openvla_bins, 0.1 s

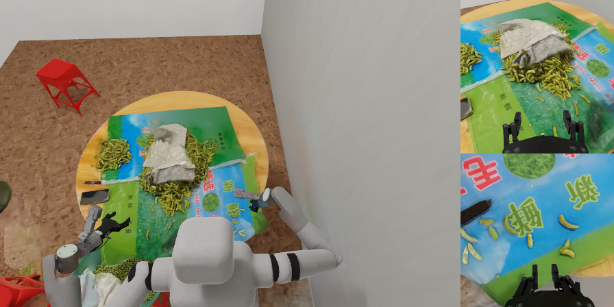R 114 270 1266, -31 32 90, 23 -89 39, 22. L -489 285 1065, 30 -33 89, 93 30 -21, 70. Camera 1302, 0 -52 -85

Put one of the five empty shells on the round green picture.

116 139 127 122 127 104 76 128 128 128 128 128 128 255
